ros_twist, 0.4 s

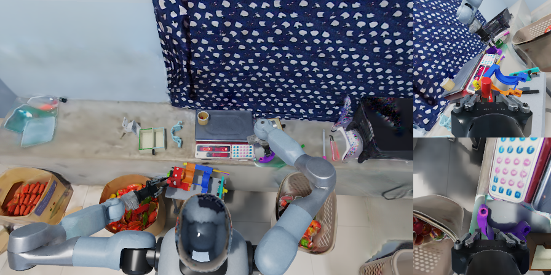R 587 -332 68, 6 -26 -96, 98 20 1, 24. L 376 196 152, 62 -74 -27, -68 -34 -65, 23. Camera -88 -12 1334, 52 2 -85, 4 -100 0

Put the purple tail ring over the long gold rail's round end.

right_twist: {linear: {x: 0.001, y: -0.008, z: -0.028}, angular: {x: 0.00, y: 0.00, z: 0.00}}
right_gripper: {position: 0.026}
left_twist: {linear: {x: 0.000, y: 0.000, z: 0.000}, angular: {x: 0.00, y: 0.00, z: 0.00}}
left_gripper: {position: 0.022}
